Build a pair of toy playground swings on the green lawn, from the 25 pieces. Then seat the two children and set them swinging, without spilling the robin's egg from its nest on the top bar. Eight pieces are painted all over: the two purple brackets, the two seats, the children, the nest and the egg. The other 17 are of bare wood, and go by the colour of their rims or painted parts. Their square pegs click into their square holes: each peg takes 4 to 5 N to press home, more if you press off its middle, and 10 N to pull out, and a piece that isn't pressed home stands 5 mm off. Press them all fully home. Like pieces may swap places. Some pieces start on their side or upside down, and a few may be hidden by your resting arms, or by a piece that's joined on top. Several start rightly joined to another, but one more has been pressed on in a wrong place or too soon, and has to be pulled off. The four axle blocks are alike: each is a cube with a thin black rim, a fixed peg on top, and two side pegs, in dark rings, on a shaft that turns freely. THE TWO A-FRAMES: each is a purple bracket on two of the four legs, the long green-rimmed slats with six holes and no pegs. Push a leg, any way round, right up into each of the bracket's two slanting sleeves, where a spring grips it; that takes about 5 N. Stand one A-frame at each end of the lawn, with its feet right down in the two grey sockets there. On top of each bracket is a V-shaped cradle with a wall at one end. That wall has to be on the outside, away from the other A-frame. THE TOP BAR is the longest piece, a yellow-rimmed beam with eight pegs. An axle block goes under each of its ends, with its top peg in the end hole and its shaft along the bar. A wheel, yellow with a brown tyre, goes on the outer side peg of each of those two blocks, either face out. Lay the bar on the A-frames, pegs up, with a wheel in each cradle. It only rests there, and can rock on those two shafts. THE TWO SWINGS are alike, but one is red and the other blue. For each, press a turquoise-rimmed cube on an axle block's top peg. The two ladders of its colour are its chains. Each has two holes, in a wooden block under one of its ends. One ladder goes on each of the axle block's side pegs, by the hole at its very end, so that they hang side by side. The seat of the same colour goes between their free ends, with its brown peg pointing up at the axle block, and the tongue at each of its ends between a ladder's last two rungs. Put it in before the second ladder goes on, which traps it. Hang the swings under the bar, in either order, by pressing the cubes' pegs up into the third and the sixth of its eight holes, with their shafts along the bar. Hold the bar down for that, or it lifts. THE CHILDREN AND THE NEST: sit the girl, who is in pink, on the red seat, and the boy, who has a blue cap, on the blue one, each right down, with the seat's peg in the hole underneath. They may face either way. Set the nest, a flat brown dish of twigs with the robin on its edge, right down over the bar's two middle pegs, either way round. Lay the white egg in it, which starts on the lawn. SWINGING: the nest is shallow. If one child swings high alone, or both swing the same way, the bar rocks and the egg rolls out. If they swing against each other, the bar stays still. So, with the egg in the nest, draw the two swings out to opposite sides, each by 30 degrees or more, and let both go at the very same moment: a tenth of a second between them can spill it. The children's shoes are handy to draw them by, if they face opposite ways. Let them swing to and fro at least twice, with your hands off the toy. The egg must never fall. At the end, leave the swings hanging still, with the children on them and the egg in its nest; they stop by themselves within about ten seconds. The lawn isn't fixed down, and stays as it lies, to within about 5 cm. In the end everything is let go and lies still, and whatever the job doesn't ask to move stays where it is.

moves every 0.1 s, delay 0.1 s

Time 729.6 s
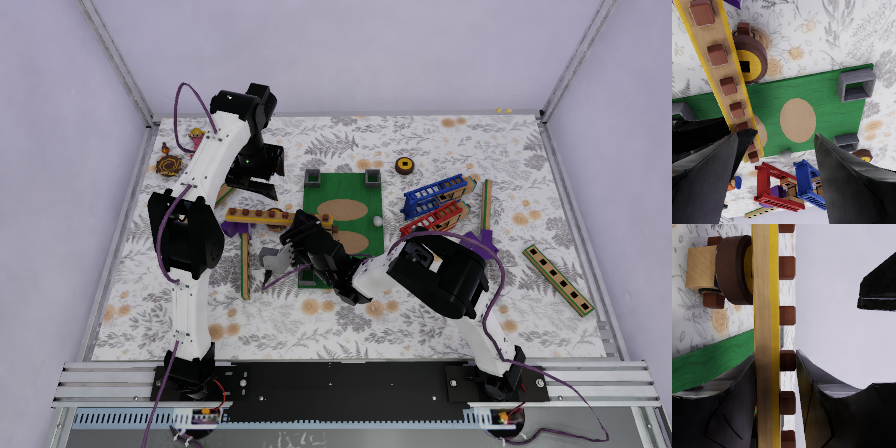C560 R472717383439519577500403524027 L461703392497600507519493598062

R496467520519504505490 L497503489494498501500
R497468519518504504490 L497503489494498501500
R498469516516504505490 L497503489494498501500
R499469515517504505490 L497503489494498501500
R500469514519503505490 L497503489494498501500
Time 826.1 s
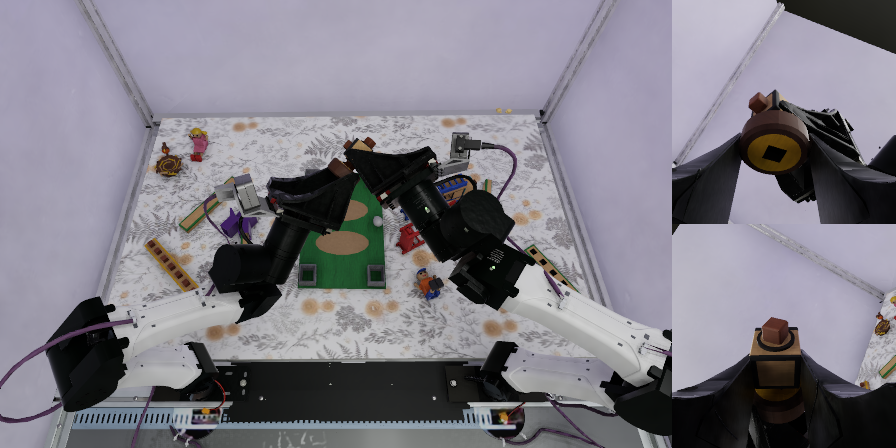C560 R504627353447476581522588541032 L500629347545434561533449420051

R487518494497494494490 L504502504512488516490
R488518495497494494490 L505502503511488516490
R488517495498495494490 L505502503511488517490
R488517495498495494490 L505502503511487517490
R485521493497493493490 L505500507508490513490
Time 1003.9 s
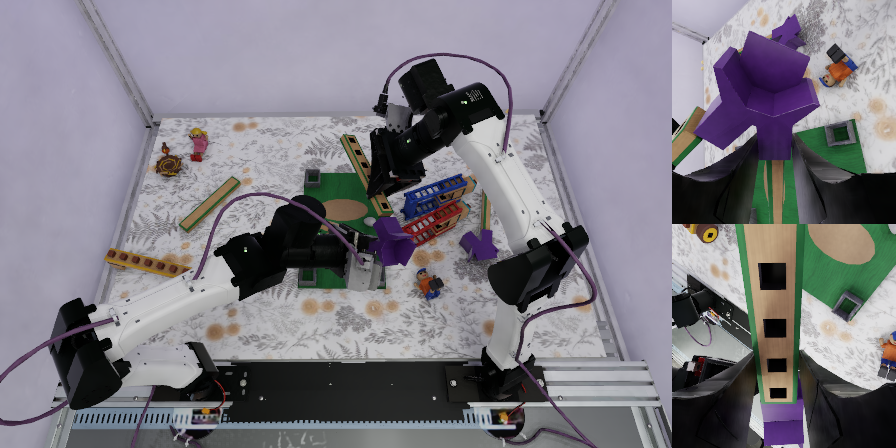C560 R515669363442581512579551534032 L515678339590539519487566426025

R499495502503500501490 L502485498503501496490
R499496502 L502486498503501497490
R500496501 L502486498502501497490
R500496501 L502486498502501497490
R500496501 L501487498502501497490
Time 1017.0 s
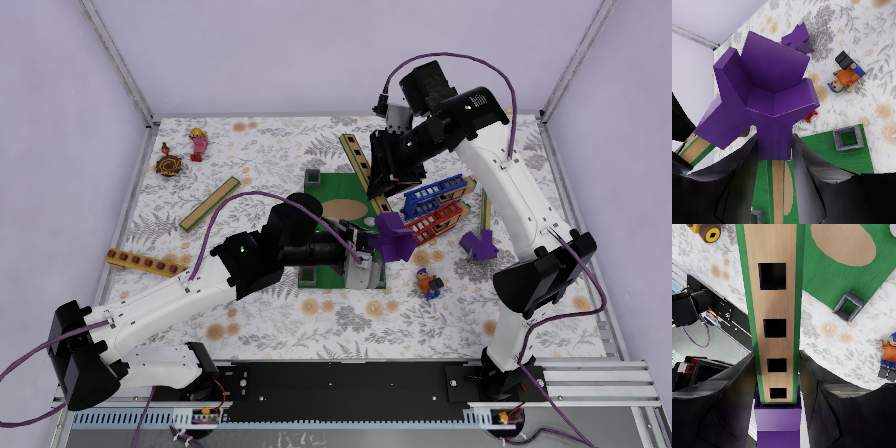C560 R515668362442580514578550537032 L515675339591536519489568428025

R503500496
R503499496
R503498497
R502498498
R502498498
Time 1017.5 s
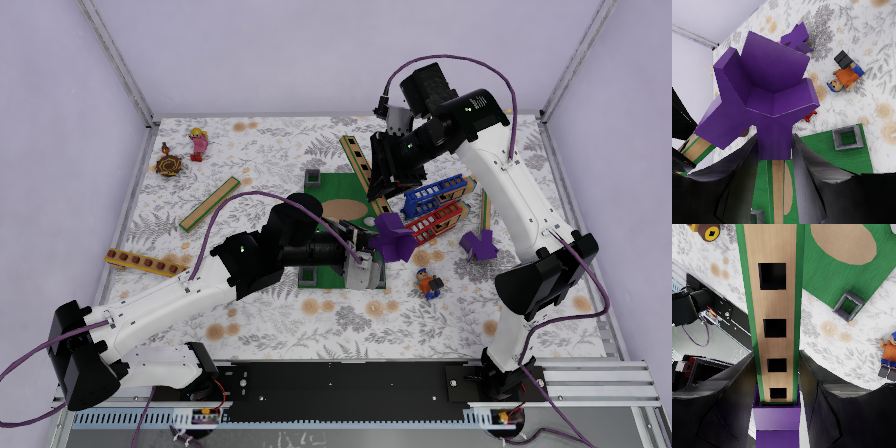C560 R515668361442580514578550536032 L515675339591536519488568428025

R502498498
R502498498
R502498498
R502498498
R502498498
R502498499
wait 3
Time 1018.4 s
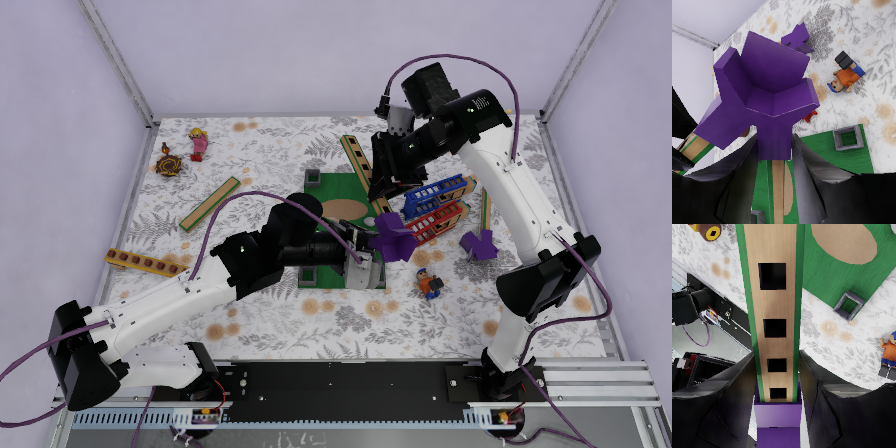C560 R515668361442580514578550537032 L515675339591536519489568428025

hold
R502501494498499500490 L499500503500499500490
R504502488 L497499507501497500490
R507503480497499500490 L496499509501496500490
R509503474496499499490 L496498511502495500490
R511505470493499498490 L493496517503492499490
R511506469491499497490 L491496522503489500490
R512508465487498495490 L487495529504486500490
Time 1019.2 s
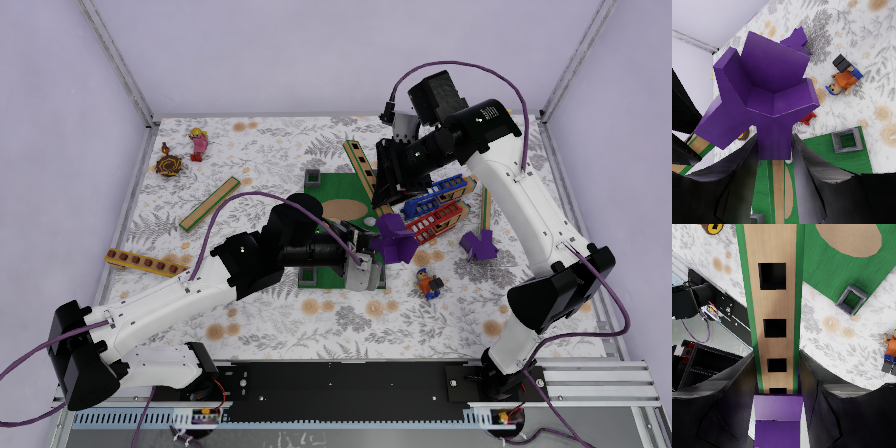C560 R517667357440579515577551538032 L515675338592536518487568428025

R513508460485498494490 L484494535505483499490
R514508457483497494490 L482492539506481499490
R515509454481497493490 L480491543506479499490
R514509454481496493490 L480492542506479499490
R514508454482495493490 L480492542506479499490
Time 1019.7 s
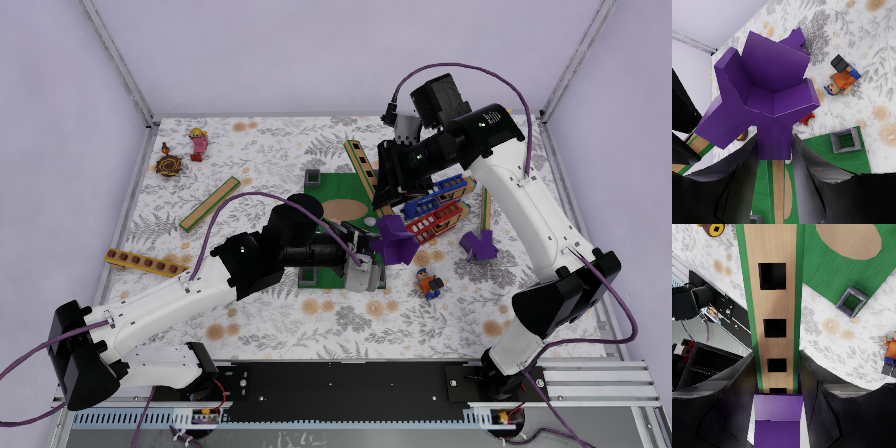C560 R517667356440578516577551539032 L515675338592536517487568428025

R515509455480496492490 L480492542506479499490
R516509456478497492490 L480492542506479499490
R517509456478498492490 L480491542506479499490
R517509456479500492490 L480491542506479499490
R516509455481499493490 L480491542506479499490
R515508454483498494490 L480491542506479499490
R515509454481498493490 L480491542506479499490
R514508455480497492490 L480491543507479499490
R514509455479496492490 L480491543506479499490
R514509455479496492490 L480491543506479499490
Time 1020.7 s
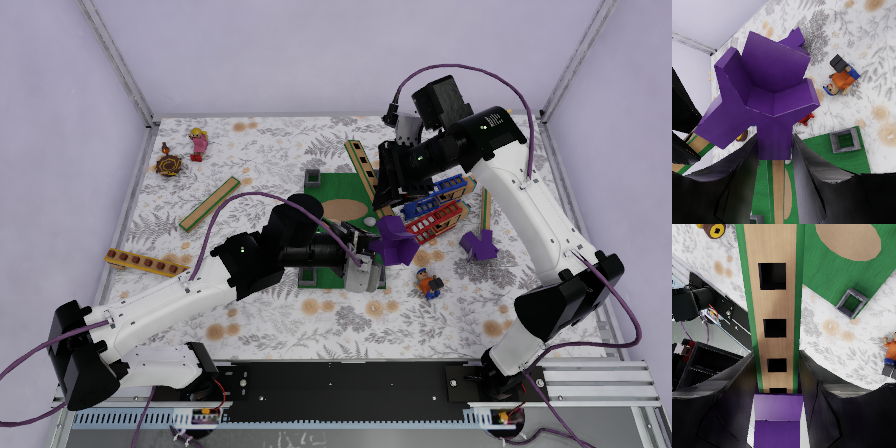C560 R517667356439577517577551539032 L516675338592536517486568428025

R513507464483497493490 L485493534505483499490
R511507471486498494490 L489494526504487499490
R510506477488499495490 L492495521503489499490
R509506480489499495490 L493496518503491499490
R508505484491499496490 L495497514502493499490
R507504487492499496490 L496498511502494499490
R507504490494500497490 L497498508501496499490
R505503492495500497490 L498499506501497499490
R504503494496500497490 L499500503500498500490
R504503495496500498490 L500501501500499500490
R504503497497500498490 L500501499500500500490
R504503497497500498490
R503503497497500498490
R503503497497500498490
R503503497497500498490
R503503497497500498490
R503503497497500498490
R502503497497500498490
R502502498498500498490
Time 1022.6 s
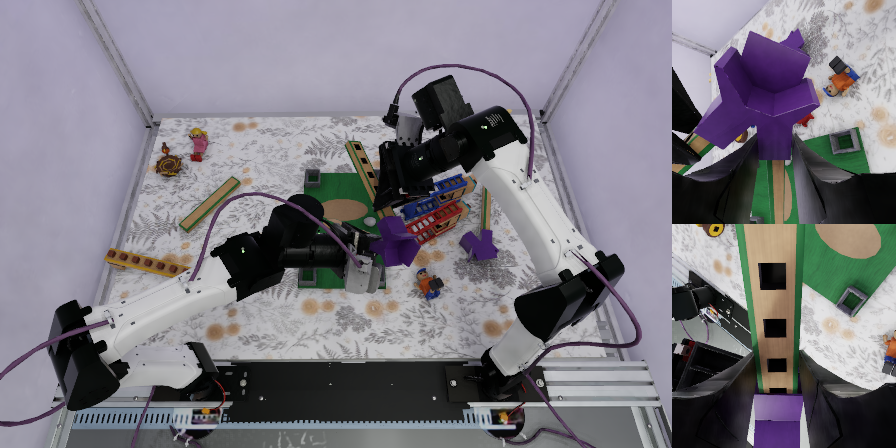C560 R517667355440578517577551538032 L516675337592536516486568428025

R501502499 L499501502
R501503499 L499501502
R501503499 L499502502
R501503499 L498501502
R501503499 L498501502
R501503499 L498501502
R501503499 L499502502
R501503499 L499501502
R501503499 L498501502
R501503499 L498502502
R500503499 L498502502
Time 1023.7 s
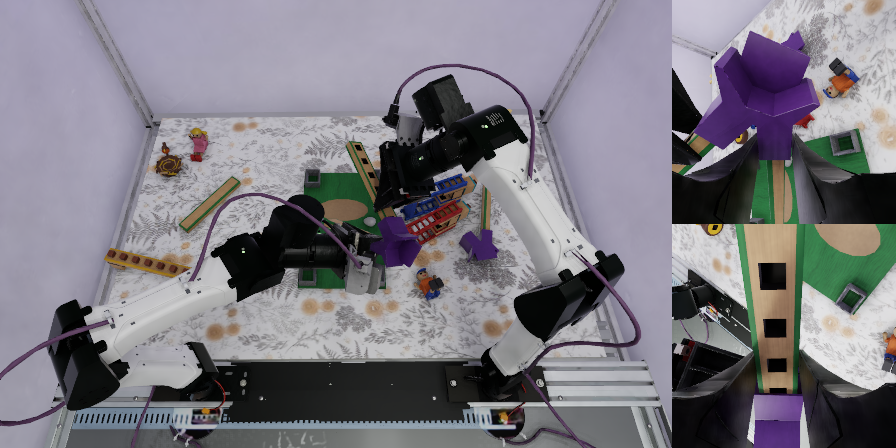C560 R518667355440578516577551538032 L516675337592535516486569428025

R500502499 L499501502
L498501502
L498500502
L498500502
L498500502
L498500502
L498500502
L498500502
R504504487494500499490 L494498513501494500490
R508506474489501498490 L490496524503489500490
R511508464486501497490 L486494533505485500490
R513509454483500497490 L482493541506481500490
R515508450482499496490 L479490546507478499490
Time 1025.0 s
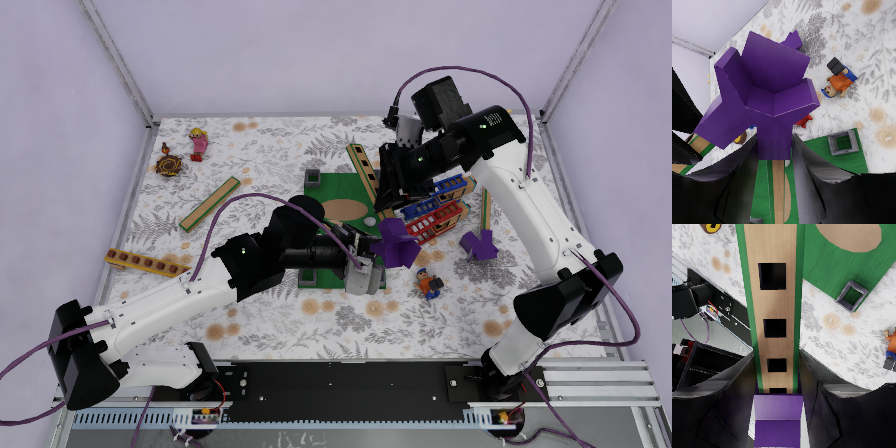C560 R518669354440579515578552536032 L516675337592536515485568428025

R516506448481499495490 L476487553509474499490
R517506450480500495490 L477487553509474499490
R519506451479502494490 L477487553509474498490
R519506451477501494490 L477487553509474498490
R518507451476501493490 L477487553509474498490
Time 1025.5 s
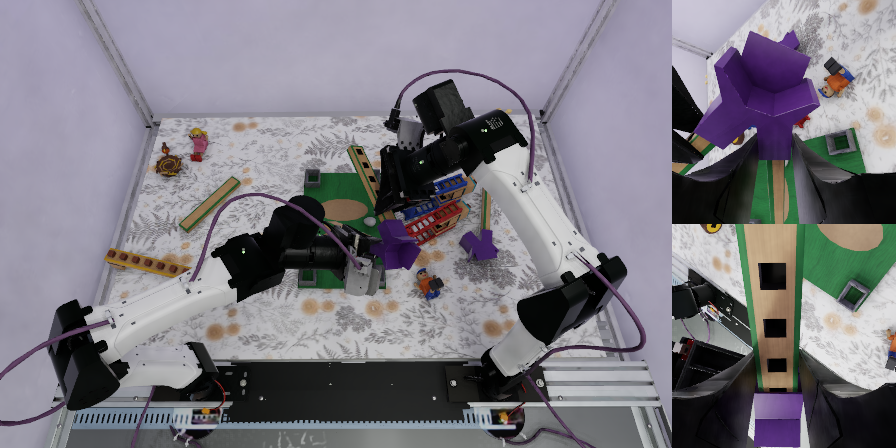C560 R518669354440579516577552536032 L516676337592536515485568428025

R517506450477499493490 L477487553509474499490
R515505448477496493490 L477487552509475499490
R515505448479496494490 L477487553509474499490
R515505448481496495490 L477487552509474499490
R516506450482499496490 L476488552508474499490
R518506451483501496490 L476488552508474499490
R518507451481502496490 L476487552509474499490
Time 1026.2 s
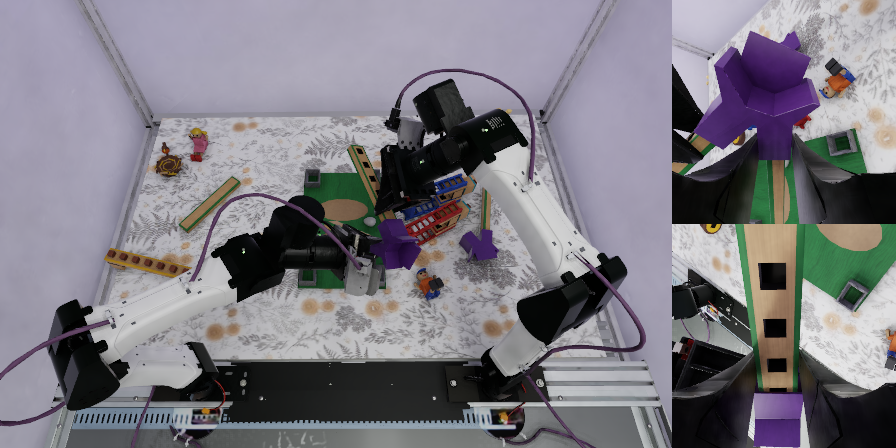C560 R518669354440578517577552536032 L516676337592536515485568428025

R519507452479503495490 L477486552509474499490
R517507450477500493490 L477486553509474499490
R515507449476498493490 L477486553509474498490
R515506449477497493490 L477486552509474499490
R515506449478497494490 L477486552509474499490
R515507449478497494490 L476487552508474499490
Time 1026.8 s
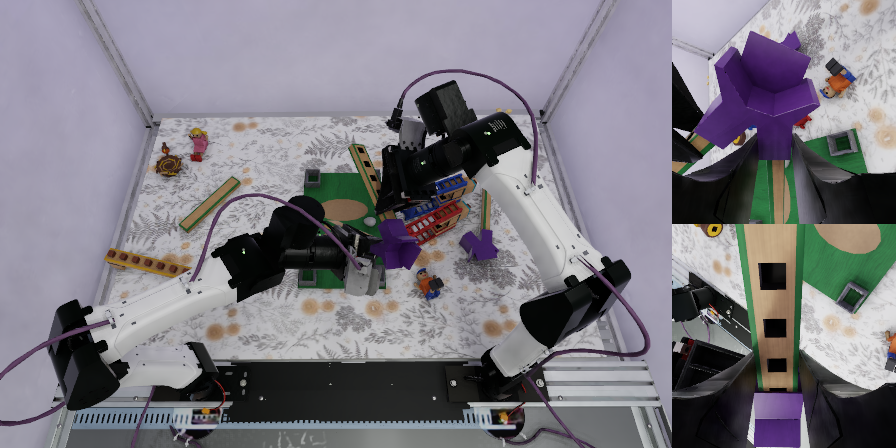C560 R518668354440578518578552536032 L516675337592536515485568428025

R515507449478497494490 L476488552508474499490
R513506459482498495490 L482490540506480499490
R512505466485499496490 L487492531505485499490
R511505472488500497490 L491493524504488499490
R510504476489500497490 L493494520504490499490
R509504480491500498490 L494495516503492499490
R508503482492500498490 L496496512502494499490
R506502484493500499490 L497497509502496499490
R505502486494500499490 L498497506501497500490
R505502488495500499490 L499498504501498500490
R504501490496500499490 L500498502501499500490
R504501492497501500490 L501498499500500500490
R503500494 L501499497500502500490
R503500495 L501499497
R503500495 L501499497
R503500495 L501499498
R503500495 L501499498
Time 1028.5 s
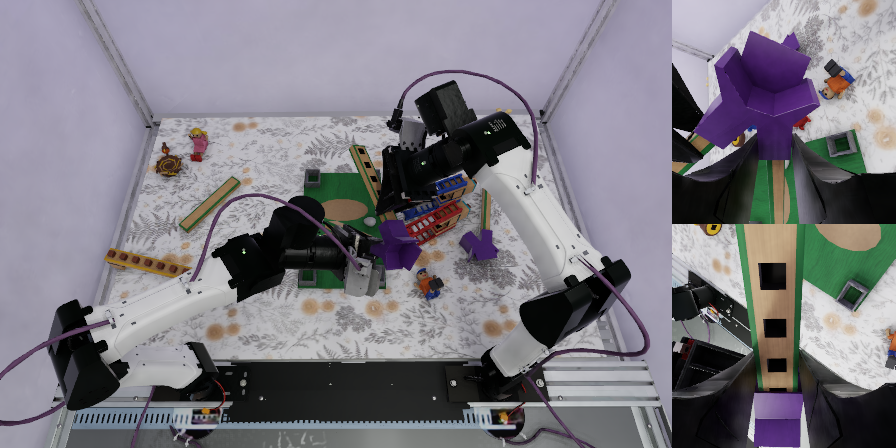C560 R518668354440578517578552535032 L516675336592536514485568428025

R503500496 L501499498
R503500496 L501499498
R503500496 L501499498
R503499496
R503499496
R502499496
R502499497
R502499497
R502499497
R502499497
R502499497
R502499497
R502499497
R502499498
R501499498
R502499498
R502499498
R501499498
R501499498
R501499498
R502499498
R501499498
R501499498
R505502487495501500490 L495498513502494500490
R507505478490501499490 L491496524503489500490
R508505476489501499490 L490496525504489500490
R509506469487500499490 L488495531505486500490
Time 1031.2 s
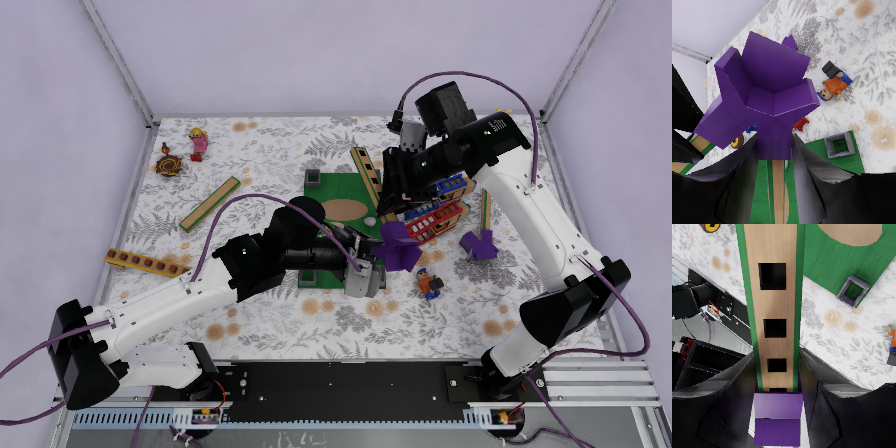C560 R519669353441579516578552534032 L516676336592536513484568428025

R510506463486499498490 L486493536506483499490
R511506458485498497490 L484492540506481499490
R512505455485498497490 L483490543507479499490
R513505453483498496490 L482490546507478498490
R515506452482498496490 L480489549507476498490
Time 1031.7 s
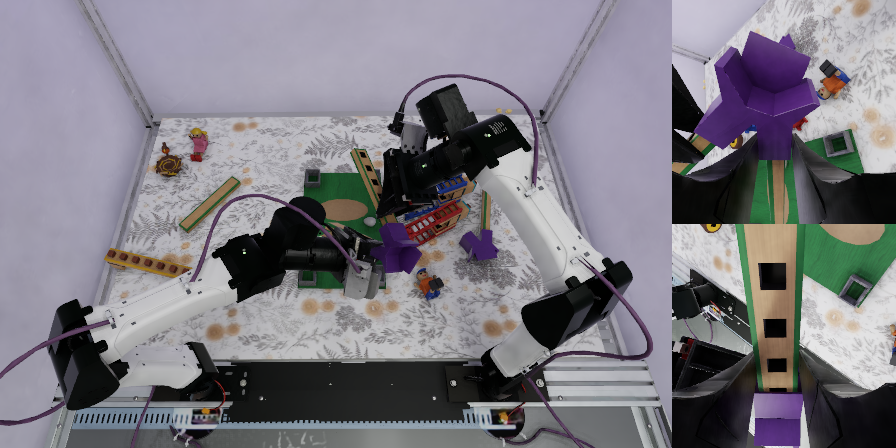C560 R519669353440578516578553534032 L516676335592537512482568429025

R515506450481498495490 L479488551507475498490
R516506448480498495490 L478487554508474498490
R516506447479497495490 L477487555508473498490
R517506448478499495490 L477487555508473498490
R518506449478500495490 L477487555508473498490
R518506449478500494490 L477487555508473498490
R518506448478500495490 L477487555508473498490
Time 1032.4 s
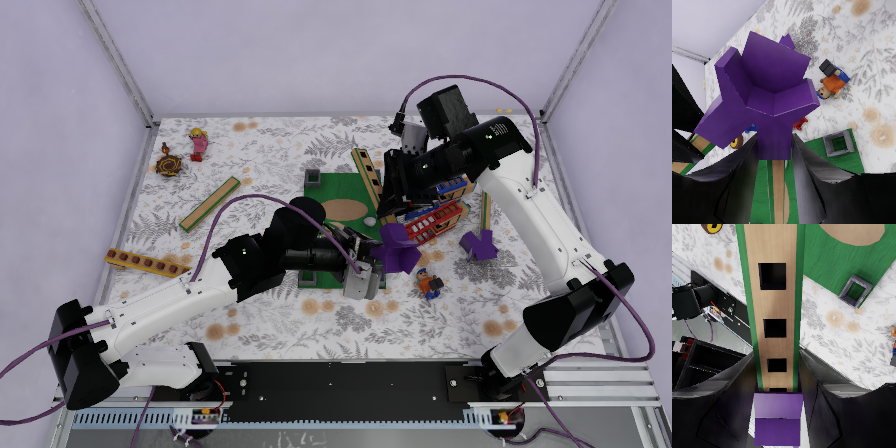C560 R519669353440578517578553533032 L516676335592537512482568429025

R517506448478499495490 L477487555508473498490
R517506448478499495490 L477487555508473498490
R517506448479498495490 L477487555508473498490
R517506448479498495490 L477487555508473498490
R517506449479498495490 L477487555508473498490
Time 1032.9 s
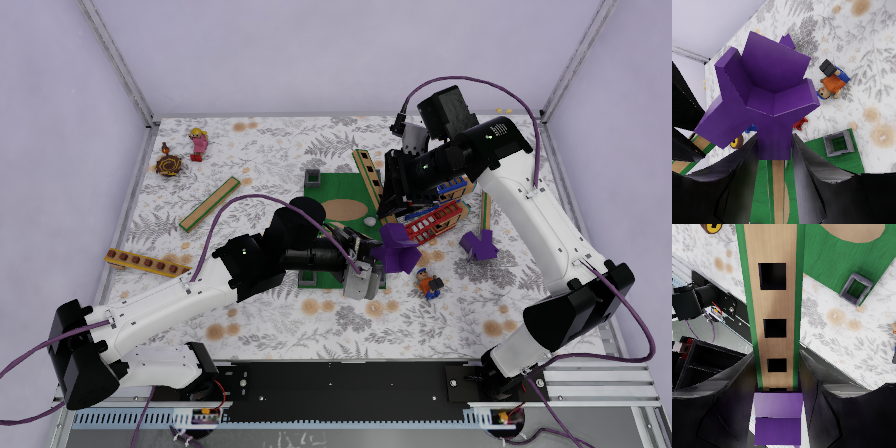C560 R519670352440578516578554532032 L516676335592537512482568429025

R516506450480498495490 L477487555508473498490
R516505450480498495490 L477487555508473498490
R516505450480498495490 L477487555508473498490
R513504448479497496490 L477487557508472498490
R510503447479497497490 L477487558508472497490
R508502446478497498490 L477487560508471497490
R508502445478497498490 L477487560508471497490
R508502446479496498490 L477487560508471497490
R509502446480495498490 L478486560508471497490
R510502447478495497490 L478487559508471497490
R510502447476496497490 L478487559508472497490
R509502447477498497490 L478487559508472497490
R508501446477499498490 L478486559508472497490
R508502446479498498490 L478487559508472497490
R508502446481498499490 L478487559508472497490
R509502447480497498490 L478487559508472497490
R510502448478497498490 L478487558508472497490
R509502451479496497490 L479487556508473498490
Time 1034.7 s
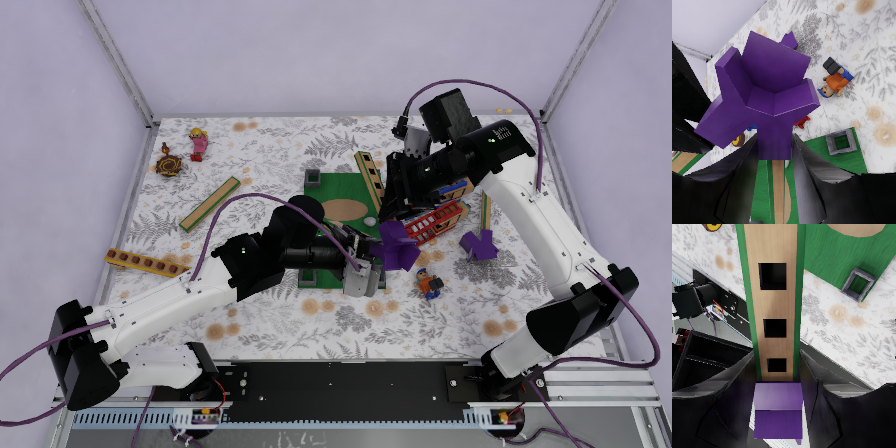C560 R519670351440578516578554531032 L516676336592536513483568429025

R508502451479496497490 L479487556508473498490
R508502451479496497490 L479487556508473498490
R508502451479496497490 L479487556508473498490
R508502451479496497490 L479487556508473497490
R508502451479496497490 L479487556508473498490
R508502451479496497490 L479487556508473498490
R508502451479496497490 L479487556508473498490
R508502451479496497490 L479487556508473497490
R508502451479496497490 L479487556508473497490
R506501458482497498490 L482489549507476498490
R503500465485497499490 L485490542505480498490
R502499472488498500490 L489492536505483498490
R501498477490498500490 L491493531504485498490
R501498481491499501490 L493493527503487498490
R500498482492499501490 L494494525503488498490
R499498485493499501490 L495495522503489498490
R499498487494499502490 L496495520502491498490
R498497490495500502490 L498496517502492498490
R497497493496500502490 L499496515501493498490
R496497495497500503490 L500497512501495498490
R496496497498500503490 L501497510501495498490
R496496496498500503490 L501497511501495498490
R495496496498500503490 L501497511501495498490
R495496495498500503490 L501497511501495498490
R495496495498500503490 L501497511501495498490
R496497495497500503490 L501497511501495498490
R496497495497500503490 L501497511501495498490
R496497495497500503490 L501497510501495498490
R495497494497500503490 L501497510501496498490
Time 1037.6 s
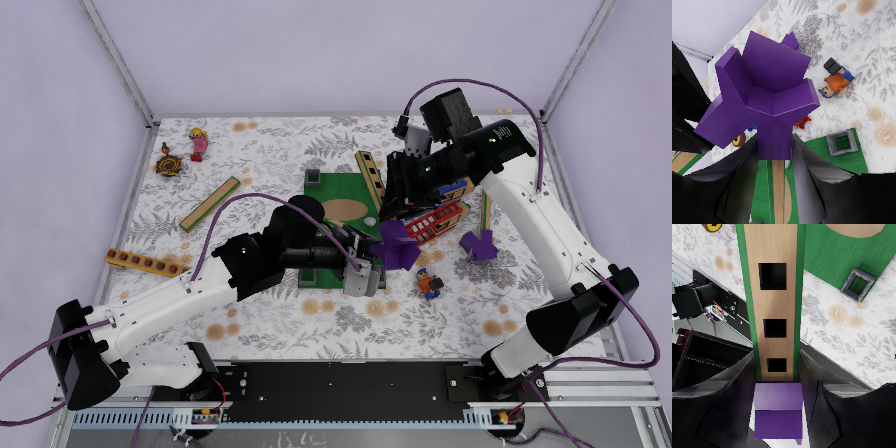C560 R520669351440578517578554531032 L516676337592536513484569429025

R495497494497500503490 L500497509501496499490
R495497494497500503490 L499497508501496499490
R495497494497500503490 L499497508501496499490
R495497494497500503490 L499497508501496499490
R495497494497500503490 L499497508501496499490
R495497494497500503490 L499497508501496499490
R494497493497499502514 L498497509501496499490
R493497492497499502514 L498497510501495499490
R494497492497499502513 L498497510501495499490
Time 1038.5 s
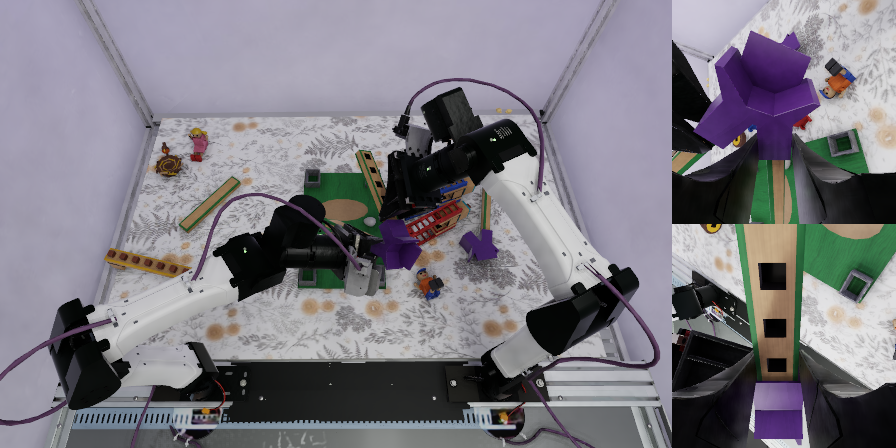C560 R519669351439577517578554531043 L517676337592536515485568429025

R495498493497499502500 L497496508501497499490
R501492494497500501500 L497496508501497499490
R507487494497500501500 L497496507501497499490
R515477493497500501500 L497496507501497499490
R521472492496500501500 L496499506
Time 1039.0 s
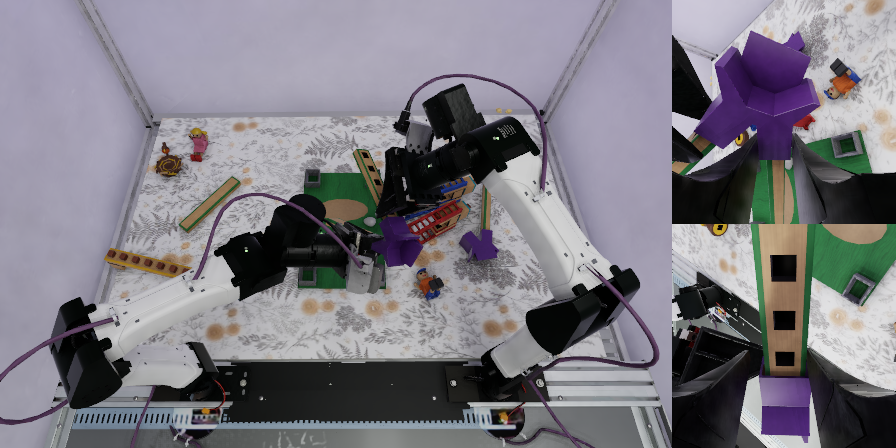C560 R520665352438577518577555532045 L517674338593533516487570430025

R527479502497500500500 L494502505498495499490
R529490513499500499500 L495503502497495496490
R522500523 L500503490496501495490
R514512533506499499500 L498507485495502493490
R508518539508498500500 L494509486494501491490
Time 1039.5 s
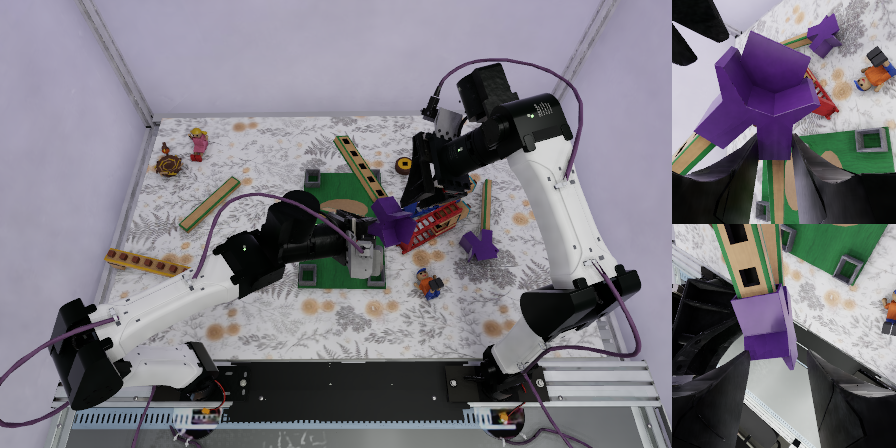C560 R531661353440579515579556526045 L514673346590529531502571430025

R507522547511499501500 L490508490494499489490
R504519543510499501500 L494506489495502491490
R503523548511500501500 L494503492496502490490
R501523550512499501500 L494503493496502489490
R503528555513500501500 L491506496495500488490
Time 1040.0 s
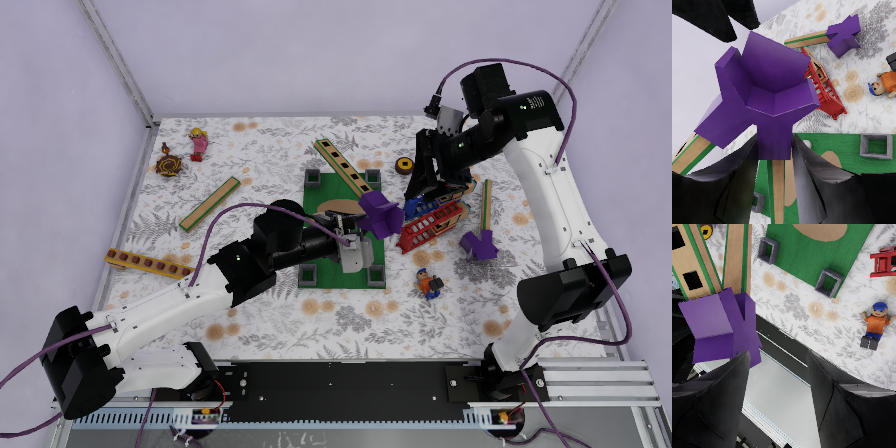C560 R533667361440578516579555527045 L510674350589518541519568429025

R502522548512500501500 L495506492496503491490
R502524549512500501500 L496505494496503490490
R502524550513500501500 L496504495497503490490
R503529555513500501500 L493505499496501488490
R503524548511501500500 L496506494497503492490
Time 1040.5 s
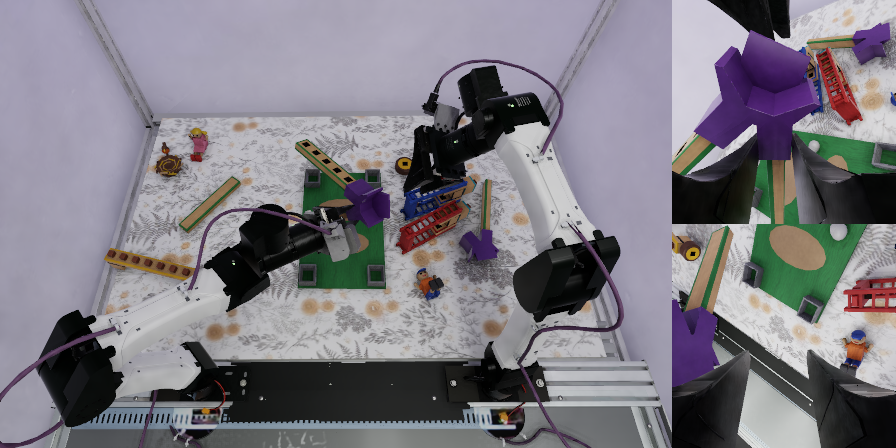C560 R535677373440578520579554528045 L504674356586508551536562430025

R503525549512500500500 L498504496497503491490
R503525550512500500500 L499504498497502490490
R505529554513501500500 L496507503496501489490
R504525546511501500500 L500512499496503493490
R504526547511501500500 L501514501496503493490
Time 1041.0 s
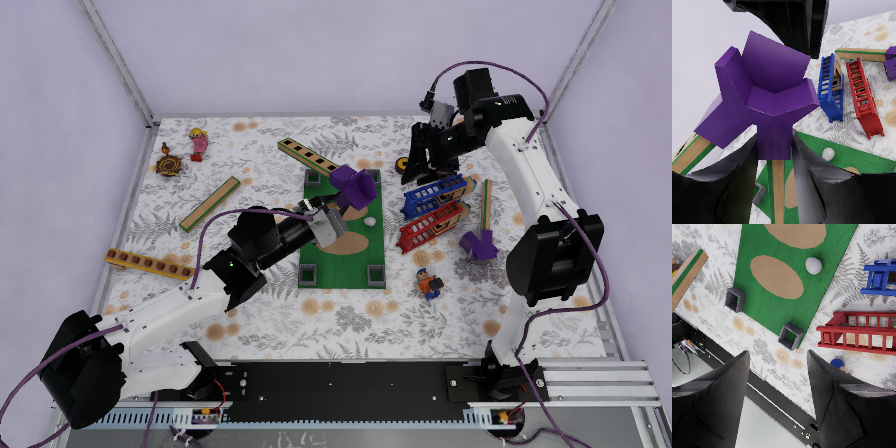C560 R536687384441577523580553529045 L499671363580496560552555435025

R504525548512501500500 L503513503496502492490
R506529554513501500500 L501513507496501491490
R505524546512501500500 L503514502496502494490
R506523548513501500500 L503513502496502493490
R505522549514501500500 L504511504496502492490
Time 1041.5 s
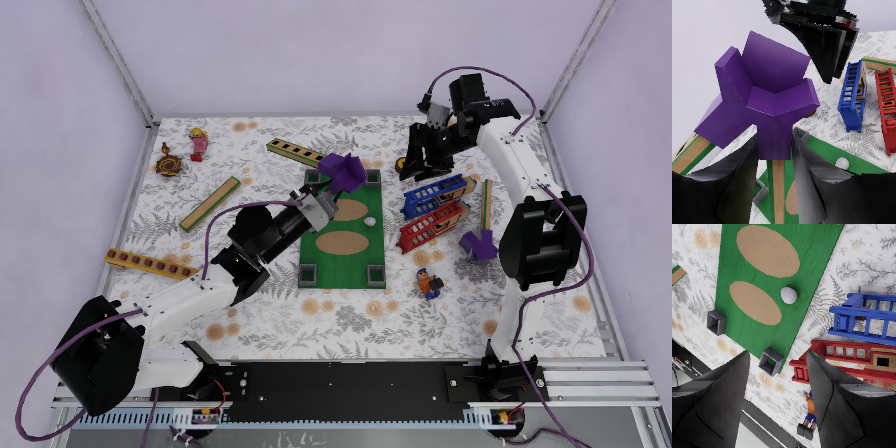C560 R536696394441577525580552529045 L496672370572488568565546440025

R506526555514501500500 L503512510496500491490
R506522548513501500500 L504514504496502494490
R506520550514501500500 L506512505496502494490
R506516552516501500500 L507508506497502492490
R506517559517501500500 L507507511497500490490
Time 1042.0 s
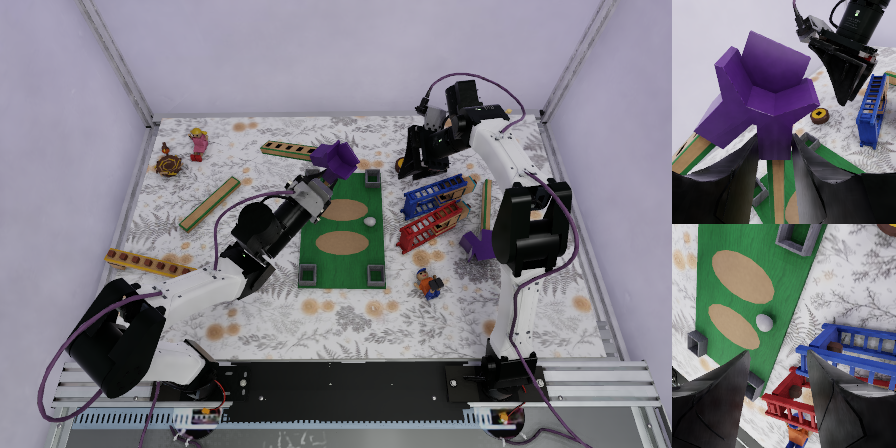C560 R538707403442576528581551530045 L494673378563481576576536446025

R506514550515501500500 L509507506497502494490
R507514548515502499500 L510501512498500490490
R507512545517502499500 L511494519499497487490
R506504542517502499500 L514492528499495483490
R506501536515501499500 L516496531498493482490
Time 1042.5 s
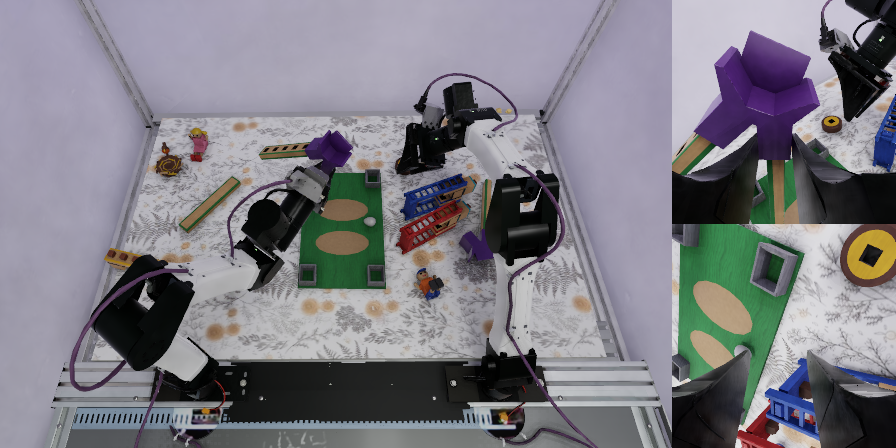C560 R538714413441574532581550532045 L493676389549477584587522456025

R506498529513501499500 L517497531498492481490
R506496527512501499500 L518496530498492481490
R505495525512501499500 L522497528497492481490
R505496525511501499500 L525499527497492481490
R505496524511501499500 L529504525497493481490
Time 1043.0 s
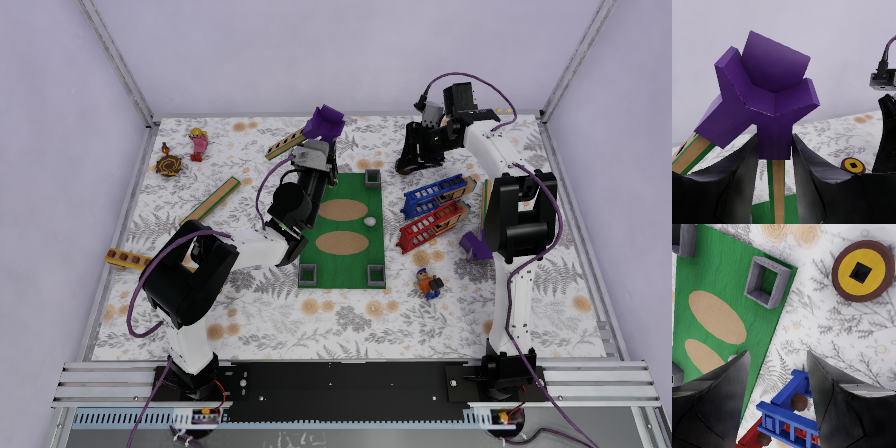C560 R538715415441574534581549533045 L492676406519470594598496479025

R505496524511501499500 L532509523496493482490
R505497523511501499500 L533516519495493484490
R505497523511501498500 L532517515494494486490
R505497523511501498500 L529515507495498490490
R506497522510501499500 L527517502496501493490
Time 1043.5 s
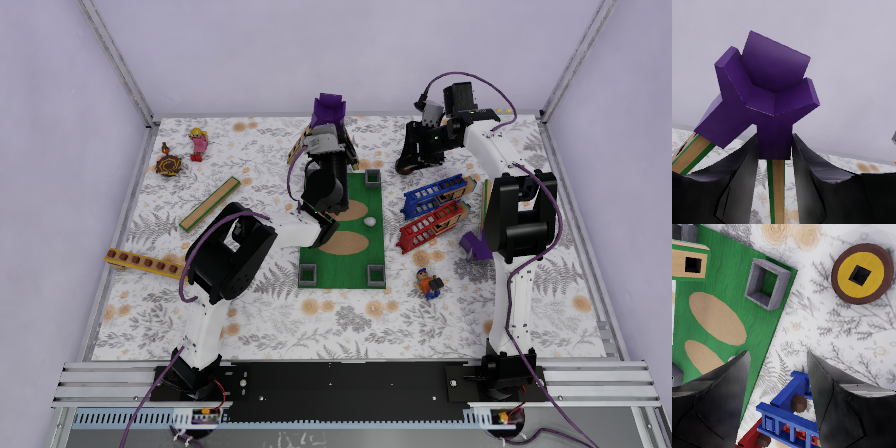C560 R538715415441573534581549533045 L497679417492471595595470499025

R506497522510501499500 L525518498496503496490
R505497522510501499500 L528519498496504498490
R505497522510501499500 L529518497496505500490
R505497522510501499500 L531513496497507502490
R505497522510501499500 L530512494498510504490
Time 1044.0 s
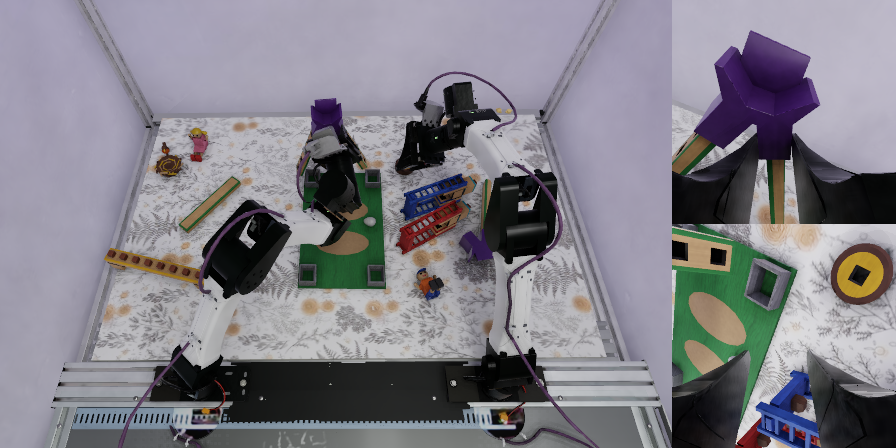C560 R538715415441573534581549533045 L496684419479475594591459510025

R505497522510501499500 L530512494499511506490
R505497521510501499500 L530513494499512507490
R504497518508501499500 L531515495498512508490
R502497513506501499500 L531513495498513508490
R501498510505501499500 L531510494498513508490
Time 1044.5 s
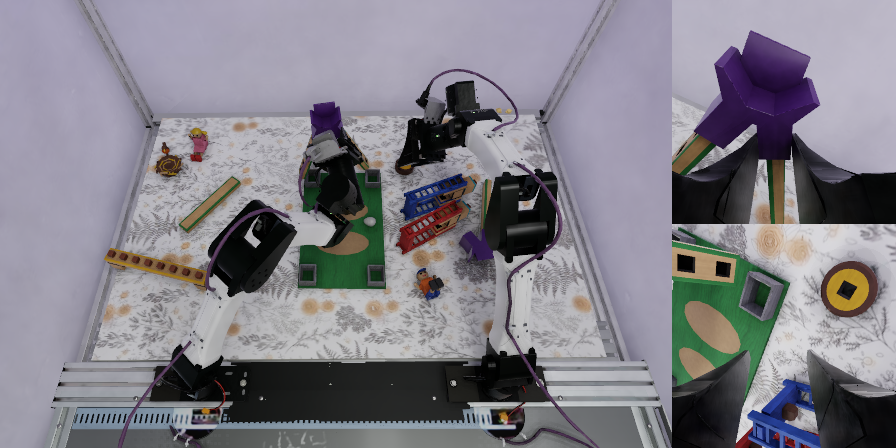C560 R539715419441572538581547535045 L496686419476474594590457511025

R501498508504501498500 L531508494498513508490
R501499507504501498500 L531508494498513509490
R501499506504501499500 L531509494497513509490
R500499506503501499500 L531509494497513509490
R500499506503501499500 L532509494497513510490
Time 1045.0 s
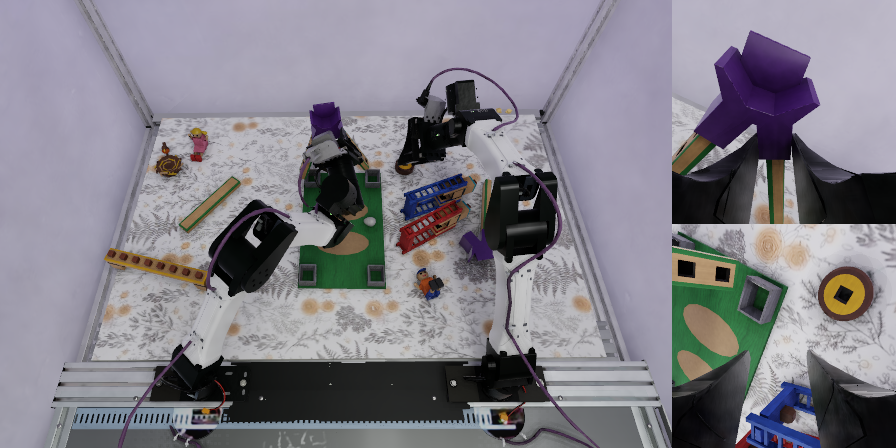C560 R540714419442571539581547535045 L496686418476474594589456510025

R500499505 L532509494497513510490
R500499505503500499500 L532509495497513510490
R500499505 L532509494497513510490
R500499505 L532509494497513510490
R500499505 L531509495497513510490
R500499505 L532509494497513510490
R500499504 L532509494497513510490
R500499504 L532509494497513510490
R500500502 L532509495497513510490
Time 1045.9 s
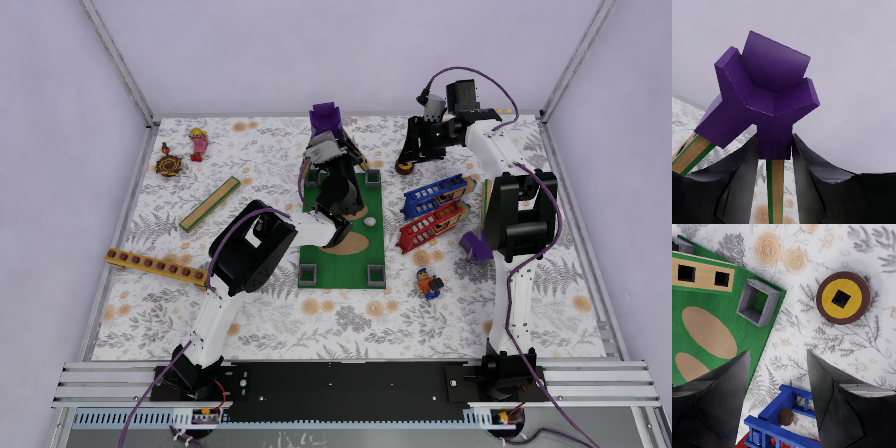C560 R540714420442571541581546536045 L496686418476474594589456511025

L532509495497513510490
L530509495497513510490
L527509497497512510490
L526509498497512510490
L526509498497512510490
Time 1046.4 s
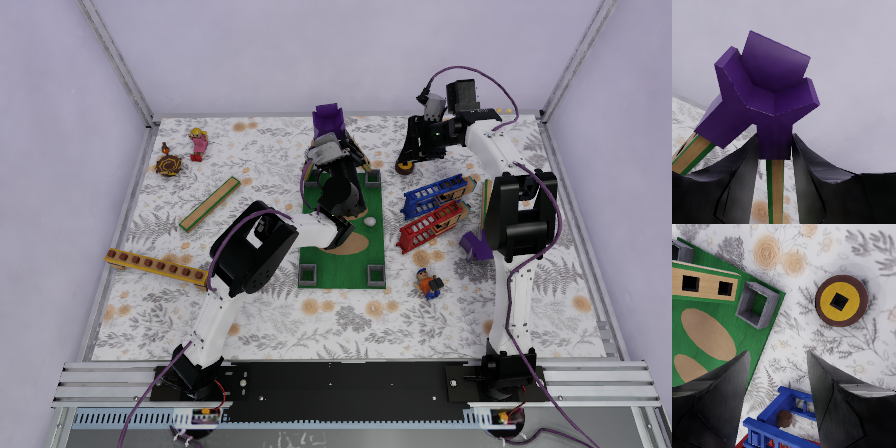C560 R540714421442571541581545537045 L497686418477474594589456509025

L526509498497512510490
L526509498497512510490
L526509497497512510490
L524508498497511509490
L521507498498510508490
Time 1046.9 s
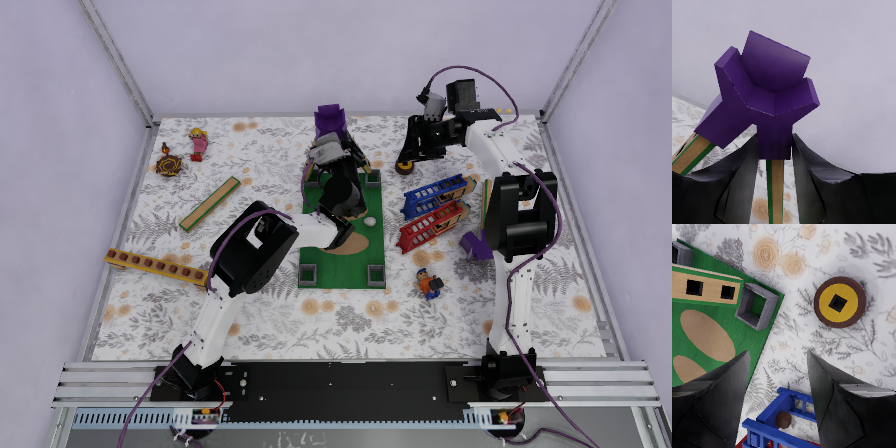C560 R540714421442570542581545537045 L499687417480475595591458508025

L517505499499509507490
L515504499499508506490
L515504499499508506490
L514504499499508506490
L514504499499508506490
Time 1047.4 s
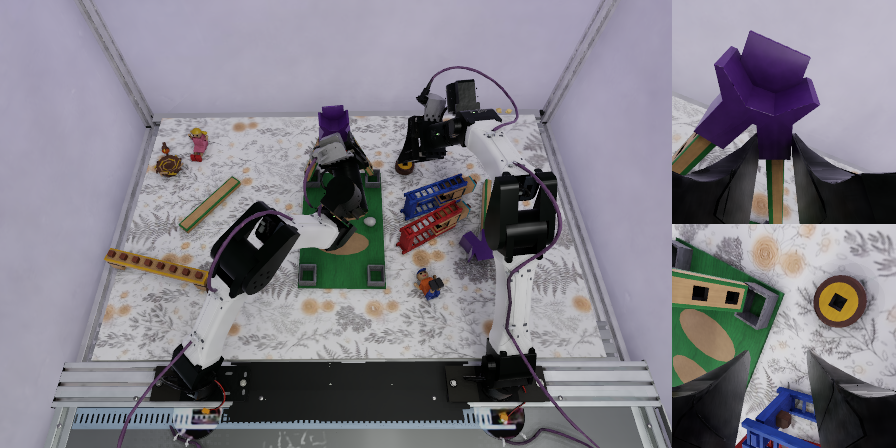C560 R540714421442571541581545536045 L500687417481475595591459507025

L514504499499508506490
L514504499499508505490
L514504499499507505490
L512503499499507505490
L511503499500506504490
L511502499500506504490
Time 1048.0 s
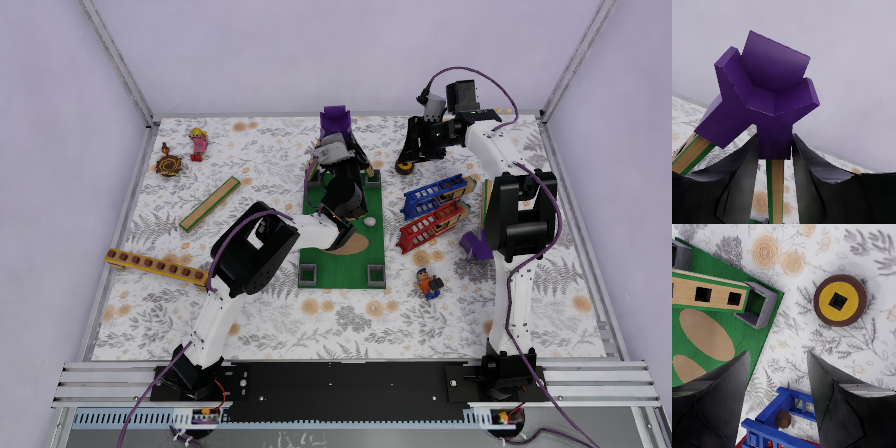C560 R540715421442571541581545536045 L501688417483475596592461506025

L510502499500506504490
L510502499500506504490
L510502499500505503490
L510502498500505503490
L509502498500505503490
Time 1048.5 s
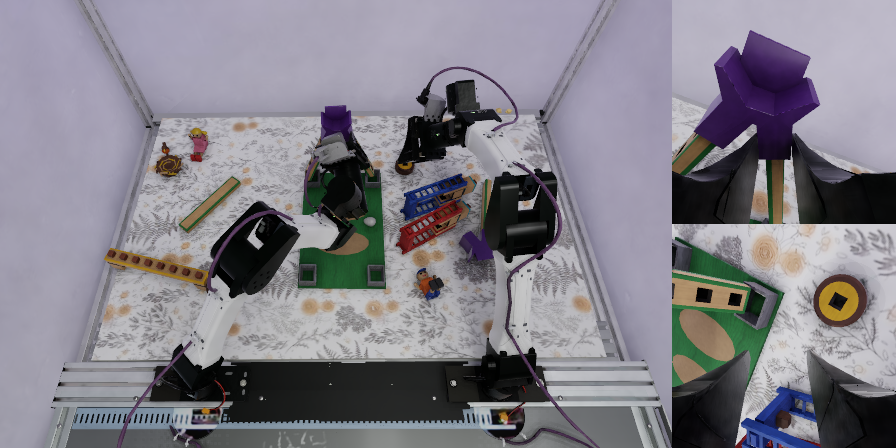C560 R540715421442571541581545536045 L501688417484475596592461505025

L509502499500505503490
L509502499500505503490
L509502499500505503490
L509502499500505503490
L509502499500505503490
L508502499500505503490
L506503499499504503490
L504503498499502502490
L502503498
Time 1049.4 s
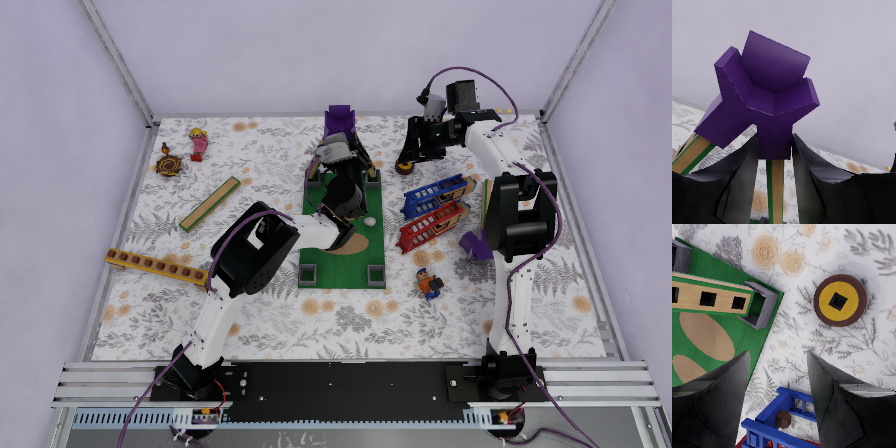C560 R540715421442571541581545536045 L503688418488475596593463501025

L501502498
L500502499
L500502499
hold
L500499500
L500497500500500500490
L503495499501501501490
L505493497
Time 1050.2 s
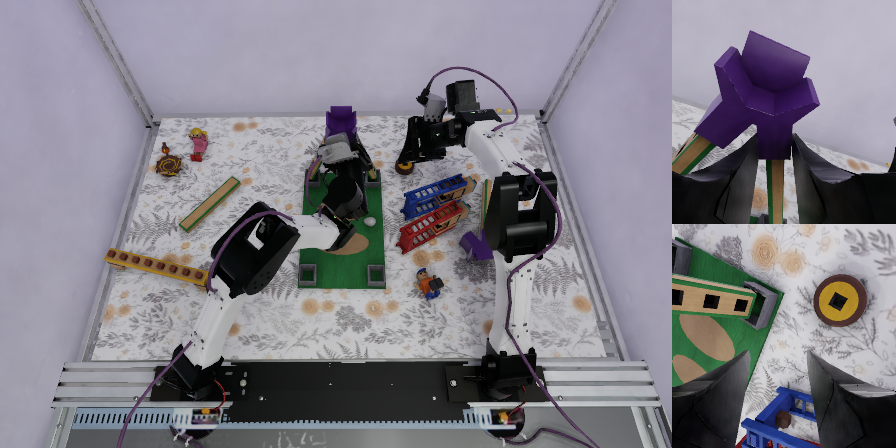C560 R540715421442571541581545536045 L504688417489475596593463501025

L505493497
L504494497
L502494499
L500494500
L499494500
